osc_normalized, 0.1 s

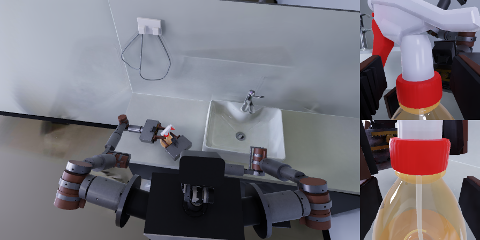R 437 147 95, 67 74 -8, 74 -67 0, 60. L 445 162 131, -21 -95 22, -98 20 -6, 49. Camera -179 47 1272, 54 2 -84, 7 -100 2

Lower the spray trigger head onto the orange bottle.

[-0.003, 0.002, 0.002, 0.000, 0.000, 0.000, -1.00, 0.013, 0.064, 0.005, 0.000, 0.000, 0.000, -0.32]
